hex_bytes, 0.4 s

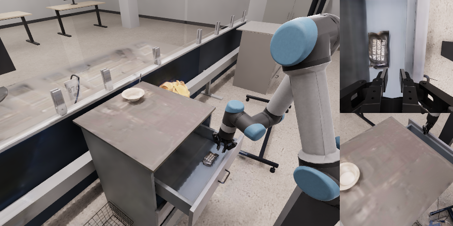R 262 789 760, -6 100 7, 80 9 -59, 21. Camera 1511, -1 59 81, 100 2 0

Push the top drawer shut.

80391D7D485A7D4806C0A
